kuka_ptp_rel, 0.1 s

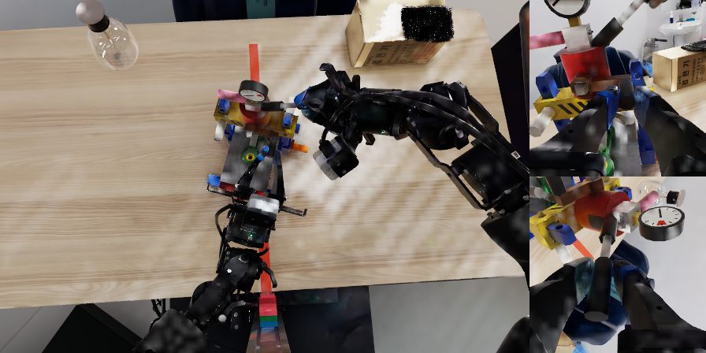R joints 53 48 -60 85 -44 29 35, 374 -70 238, 38 70 -60, 32 51 80, 15. L joints -2 -3 42 62 -6 26 -38, 326 -23 165, 93 -31 17, -28 -94 -17, 12. Camera 154 1 750, 22 -2 -98, -5 -100 1

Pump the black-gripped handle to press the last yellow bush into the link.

R: PTP_REL {A1 0.11, A2 0.02, A3 -0.01, A4 0.06, A5 0.10, A6 0.31, A7 0.05}
R: GRIP(25.0)
L: PTP_REL {A1 0.23, A2 -0.53, A3 0.22, A4 1.51, A5 0.21, A6 0.29, A7 0.98}
L: GRIP(0.0)
